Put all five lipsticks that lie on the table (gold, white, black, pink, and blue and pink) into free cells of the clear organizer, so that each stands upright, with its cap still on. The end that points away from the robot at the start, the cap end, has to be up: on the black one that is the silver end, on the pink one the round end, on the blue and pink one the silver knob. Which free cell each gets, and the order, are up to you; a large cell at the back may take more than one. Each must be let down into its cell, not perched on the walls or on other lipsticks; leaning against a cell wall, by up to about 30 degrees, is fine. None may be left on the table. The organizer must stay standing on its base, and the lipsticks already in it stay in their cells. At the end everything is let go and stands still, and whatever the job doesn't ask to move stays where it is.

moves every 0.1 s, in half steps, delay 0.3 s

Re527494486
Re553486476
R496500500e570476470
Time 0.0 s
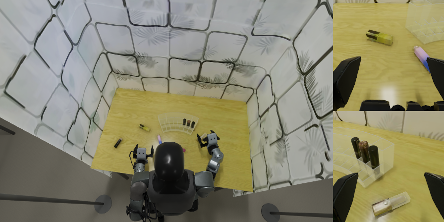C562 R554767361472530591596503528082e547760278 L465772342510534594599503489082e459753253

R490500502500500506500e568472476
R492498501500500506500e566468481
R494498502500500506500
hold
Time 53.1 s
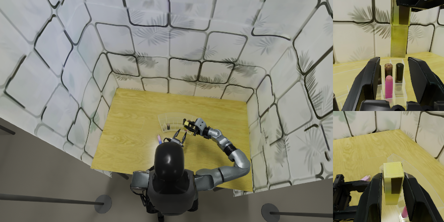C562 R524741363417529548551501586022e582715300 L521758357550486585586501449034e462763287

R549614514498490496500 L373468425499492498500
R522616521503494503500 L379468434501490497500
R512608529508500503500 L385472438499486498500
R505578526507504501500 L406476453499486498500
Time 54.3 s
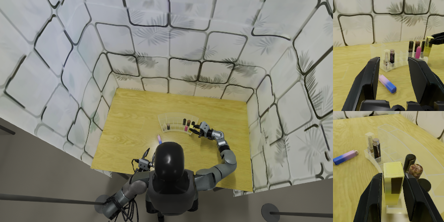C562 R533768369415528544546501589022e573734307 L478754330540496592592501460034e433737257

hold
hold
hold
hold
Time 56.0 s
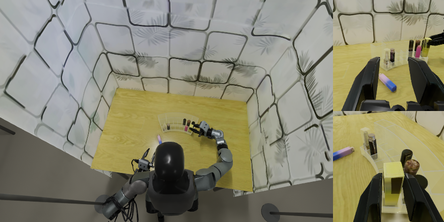C562 R533771371415529544546501589022e569737310 L478755330540498592592501460034e433736257

R500514500
R502508499
hold
hold
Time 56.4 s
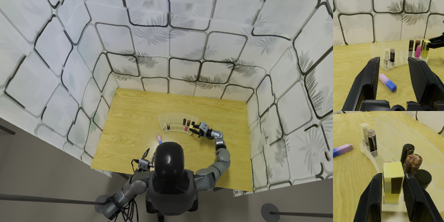C562 R533774371415529544546501589022e567739311 L478755330540498592592501460034e433736257

hold
R502502499499500498514
R502502499499500498506
hold
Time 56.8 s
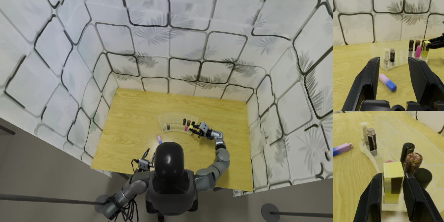C562 R533774371415529544546500589022e567739311 L478755330540498592592501460034e433736257

hold
hold
hold
hold
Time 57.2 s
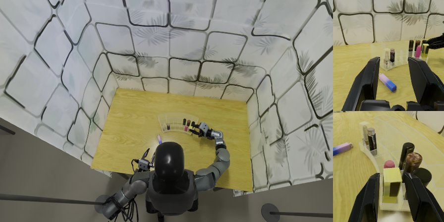C562 R533774371415529544546500589028e567739311 L478755330540498592592501460034e433736257

R514496492
R529488486
R528476479500496500500
R519464479501492502500
R498450470498482496500
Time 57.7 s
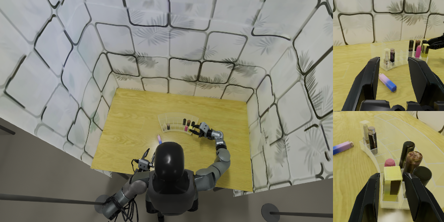C562 R535774370415531543545500589028e568738310 L478755330540498592592501460034e433736257

R480442463495476489500
R445454458488474472517
R417472457484476461517
R402498459480484452509
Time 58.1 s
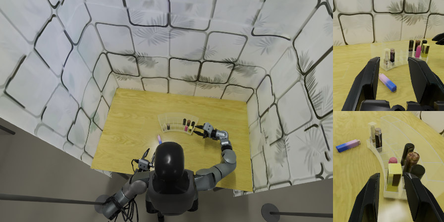C562 R538766365414535535537498593028e574731307 L478755330540498592592501460034e433736257

R405516464478492448500
R412530472478502448500
R420536480481510449500
R419544484480520452500
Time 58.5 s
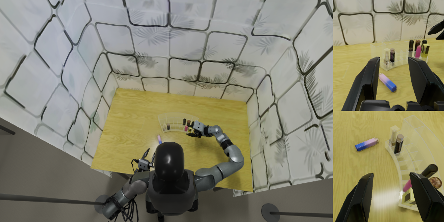C562 R525762360420556523527498596044e577721309 L478755330540498592592501460034e433736257

R419546489480530452500e397528580
R424550495478540457500e377542569
R432544505479550461500
R441540519483562470500
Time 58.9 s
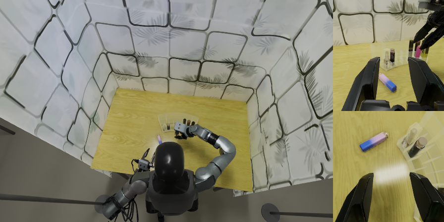C562 R505769357445581519532500595044e563720321 L478755330540498592592501460034e433736257

R441542520484568477500
R450542525485572485500
R456540525487570490500
R469530524494558496500
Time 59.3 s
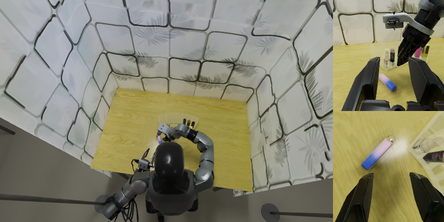C562 R492776357466591523555499583044e543727329 L478755330540498592592501460034e433736257

R475524519497546497500
R488512514498526501500
R492504508500512500500
R497498503
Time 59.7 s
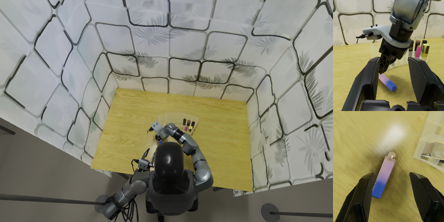C562 R485783360482594527582499558044e526730327 L478755330540498592592501460034e433736257

R494496500
R491496499
R491496499
R493496499
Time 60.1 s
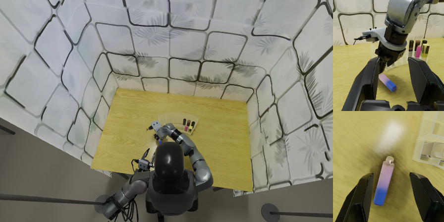C562 R484784361485595528587499550044e523729326 L478755330540498592592501460034e433736257

R496498500
R497498499
hold
hold
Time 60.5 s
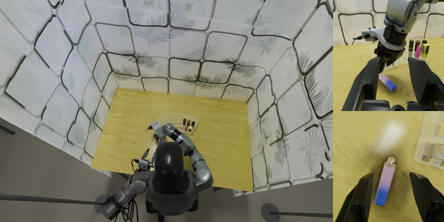C562 R483784361484595528586500550044e523729326 L478755330540498592592501460034e433736257

hold
hold
R500512500500524500494
R499524498500548500494
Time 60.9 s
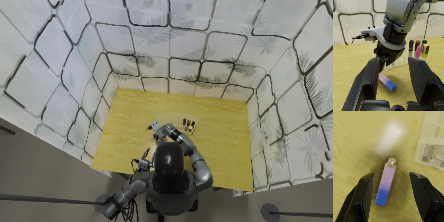C562 R483784361484594529586499551044e523729326 L478755330540498592592501460034e433736257

R498536496497548503489
R500538500499534503492
R503536503500516500495
R505536502501506497500
R507524501
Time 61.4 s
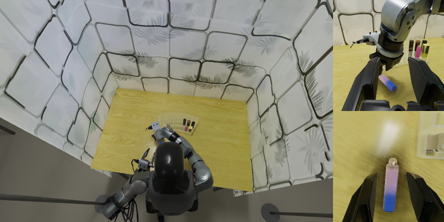C562 R483788361490594531595500531033e521732324 L478755330540498592592501460034e433736257

R506510504
R501502502502500499494
R501502502502500499494
R501500502502500499488
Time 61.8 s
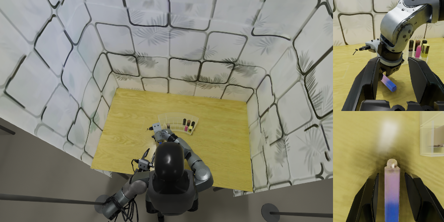C562 R483793361492595531597500526031e519733322 L478755330540498592592501460034e433736257

R500502500500498500488
R500502500500498500488
R502502499499500498491
R502502499499500498494
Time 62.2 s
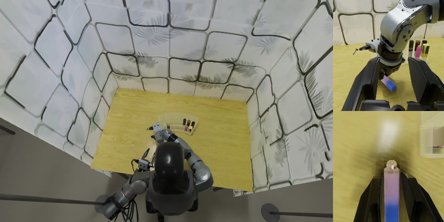C562 R483793361491594532597500526017e519732322 L478755330540498592592501460034e433736257

R504502498499500498494
R502502499500500500504
hold
hold
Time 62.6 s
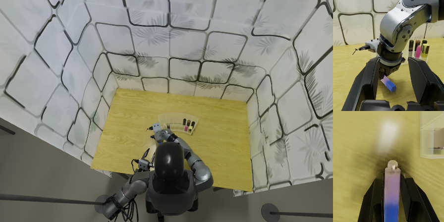C562 R483793361491594532597500526017e518732322 L478755330540498592592501460034e433736257

hold
R499482498502500499500
R497464499503498501500
R486432504512492508500
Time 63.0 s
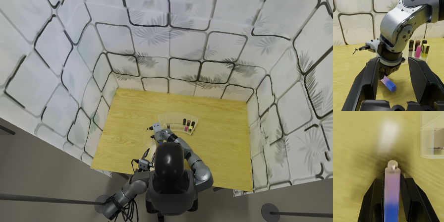C562 R483793361491594532596500526017e519733323 L478755330540498592592501460034e433736257

R474406506523486512500
R484384518538482519500
R498370527549480525500
R529378538559484532500
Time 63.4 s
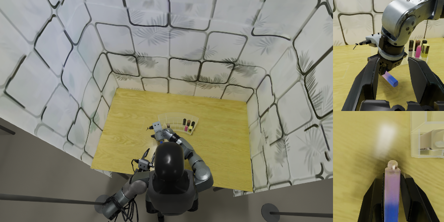C562 R484785362491592538596497529017e525735323 L478755330540498592592501460034e433736257

R549392540564488534500
R566418539571498535500
R568434538576502537500
R563452536578508535500
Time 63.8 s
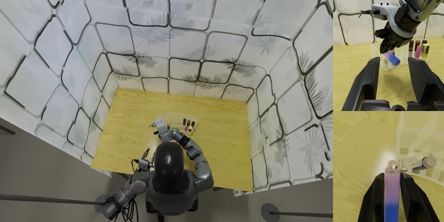C562 R488770367478577559593499536017e536740322 L478755330540498592592501460034e433736257

R553460534578510530500
R544472532574512525500
R543482530571516520500
R537494526564516512500e472534453
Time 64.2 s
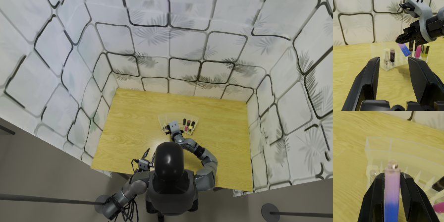C562 R503765373470545584594502533017e554748311 L478755330540498592592501460034e433736257

R531504522558516508500
R527506517543514504500
R526506515533512501500
R516504508522508500500
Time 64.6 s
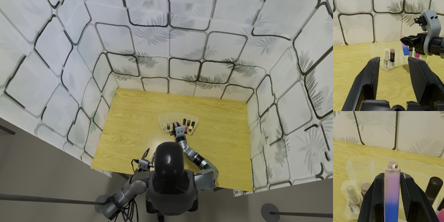C562 R509767377476508597597502524017e554754300 L478755330540498592592501460034e433736257

R512500508517506499500
R506494504511504500500
R503492503507502501500
R501490502
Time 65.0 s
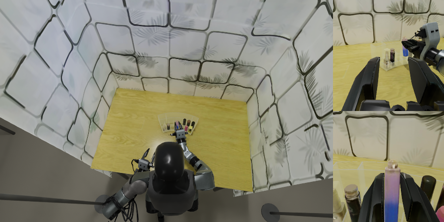C562 R513769379482492598598499518017e547757300 L478755330540498592592501460034e433736257

R501490502
R499488503
R499488503
R499490503
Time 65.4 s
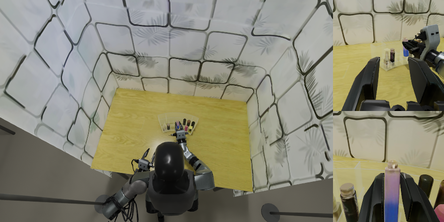C562 R513770379483490598599498517017e546757300 L478755330540498592592501460034e433736257

R498492501
R498496501
hold
hold
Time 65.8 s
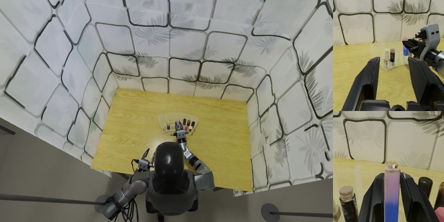C562 R513769380483488598599499517017e546757300 L478755330540498592592501460034e433736257

hold
hold
R499502503496500502500
R496502506
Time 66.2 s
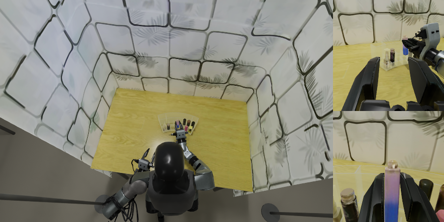C562 R513768380483488598599499517017e546757301 L478755330540498592592501460034e433736257

R498508505
R501514502
R504520500
R503518501
R503516501
R502516499
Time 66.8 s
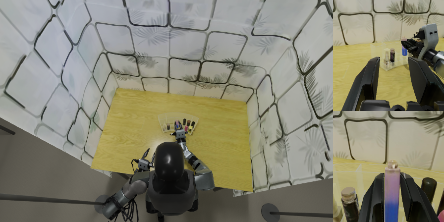C562 R512770380483489598598499517017e545757301 L478755330540498592592501460034e433736257

R502518499
R502516499
R504518498
R504518498
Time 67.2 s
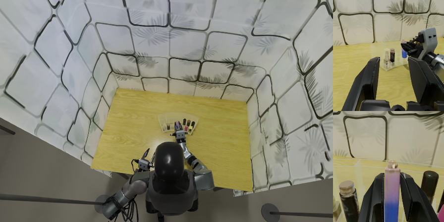C562 R512772380483489598599500517017e542756302 L478755330540498592592501460034e433736257

R504518498
R504512498
R504506498
hold
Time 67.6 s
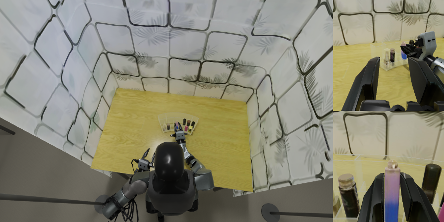C562 R512775380483488598598500517017e539756303 L478755330540498592592501460034e433736257

hold
hold
hold
hold
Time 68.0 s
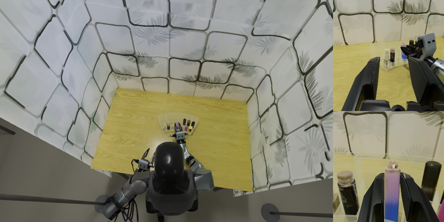C562 R512775380483488598598500517017e538756304 L478755330540498592592501460034e433736257

hold
hold
hold
hold
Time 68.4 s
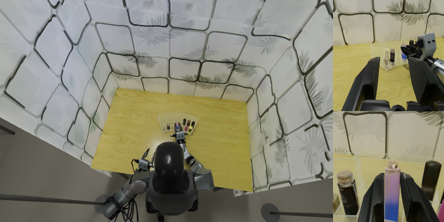C562 R512775380483488598599500517017e538756304 L478755330540498592592501460034e433736257

R502502499498502501514
R502502499498502501506
hold
hold
hold
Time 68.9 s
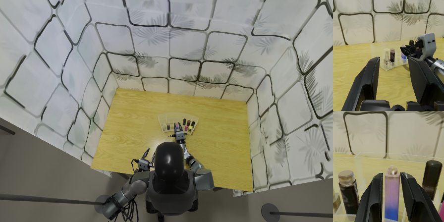C562 R512776380483489598598500517023e538756304 L478755330540498592592501460034e433736257

hold
hold
R502496488
R504490474
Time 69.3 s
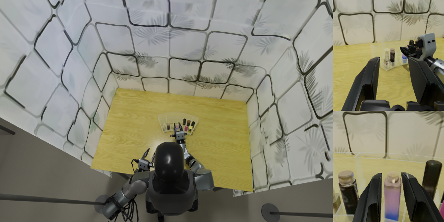C562 R512776380483489598599500517023e539756303 L478755330540498592592501460034e433736257

R499480461
R492470456505494502500
R493464457505496502500
R499460461
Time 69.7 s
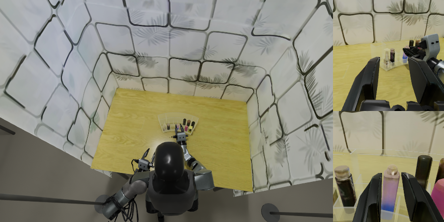C562 R515776377485491598599501515023e542757300 L478755330540498592592501460034e433736257

R504454479495500498500
R509450496488504497500
R509456507482500499500
R511470511480496500500
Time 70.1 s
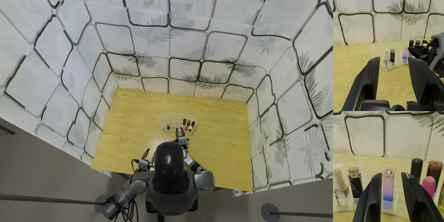C562 R516772370484491598599501516023e550758293 L478755330540498592592501460034e433736257

R510482509487496501500
R502490506
R502490504
R504490505
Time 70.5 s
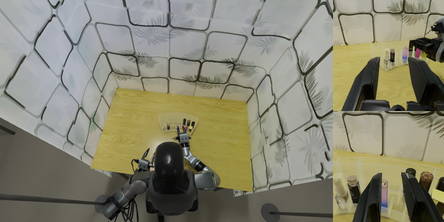C562 R518766370483502599599500517023e557756292 L478755330540498592592501460034e433736257

R504490505
R506492504
R503492503
R501494502
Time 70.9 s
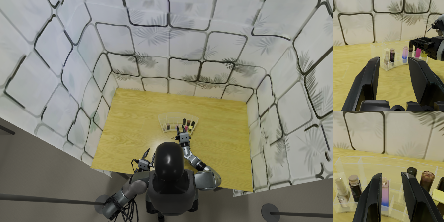C562 R517766370483503598598501517023e557756292 L478755330540498592592501460034e433736257

hold
hold
hold
hold
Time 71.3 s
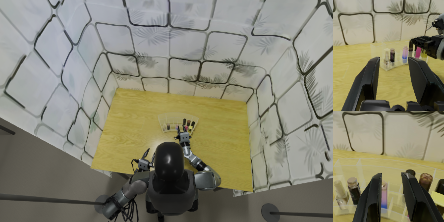C562 R518765371483502599599501517023e557756292 L478755330540498592592501460034e433736257

hold
hold
hold
hold
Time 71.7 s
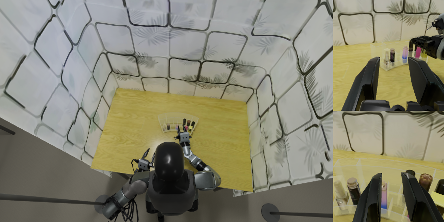C562 R518765371483502599599501517023e557756292 L478755330540498592592501460034e433736257

hold
hold
hold
hold
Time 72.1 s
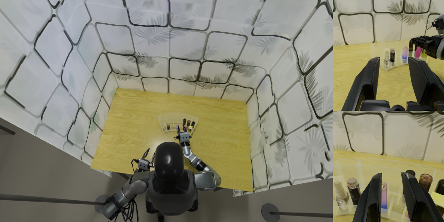C562 R518765371483502599599501517023e557756292 L478755330540498592592501460034e433736257

hold
hold
hold
hold
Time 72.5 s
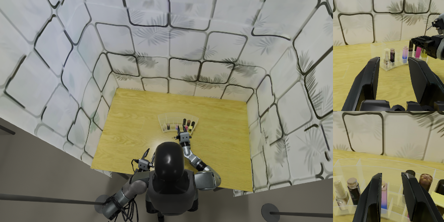C562 R518765371483502599599501517023e557756292 L478755330540498592592501460034e433736257

done
